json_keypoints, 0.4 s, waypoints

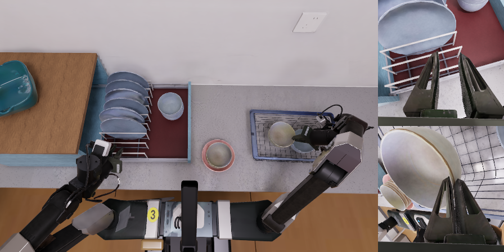R 312 -448 161, 25 45 -86, -42 -75 -51, 2. L 222 253 271, 80 -24 -55, -29 -96 0, 20. Camera 5 -1 1025, 38 0 -92, 1 -100 1
{"right": {"points": [281.7, -502.0, 264.0, 316.7, -440.1, 166.7, 307.4, -456.7, 155.3]}, "left": {"points": [126.2, 281.4, 337.3, 216.5, 233.9, 271.2, 227.9, 271.8, 271.3]}}

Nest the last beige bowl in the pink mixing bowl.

{"right": {"points": [281.2, -388.5, 342.6, 299.7, -325.0, 242.0, 298.8, -342.7, 232.6]}, "left": {"points": [126.3, 281.4, 337.3, 216.4, 233.6, 271.0, 228.0, 272.1, 271.2]}}
